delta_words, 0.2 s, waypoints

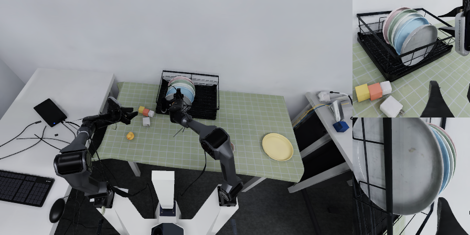R 35 847 694, 10 49 86, 2 -87 49, 30. L -204 807 556, 73 38 56, 66 -20 -72, 34. Camera 1073, 2 84 54, 100 -2 0

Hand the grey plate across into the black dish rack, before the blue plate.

R left 10 up 10 near 14 tipnear 1 tipleft 1 open 1 L away 1 tipleft 1 open 1
